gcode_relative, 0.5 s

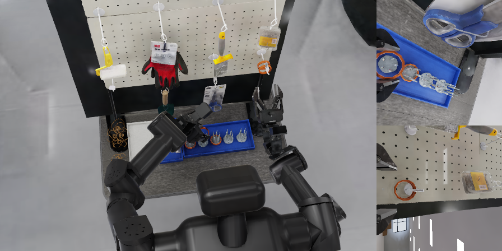R 568 -250 343, 87 0 50, 0 -100 1, 61. L 543 -27 106, 24 -53 -82, -91 -40 0, 43. Camera -262 144 1761, 45 -6 -89, -14 -99 0

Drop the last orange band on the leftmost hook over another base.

T1 G91 G1 X15.9 Y0.2 Z9.4 A0.1 B0.0 C-0.1 S61.6
T2 G91 G1 X0.3 Y-1.2 Z-10.5 A0.0 B0.0 C0.0 S0.0
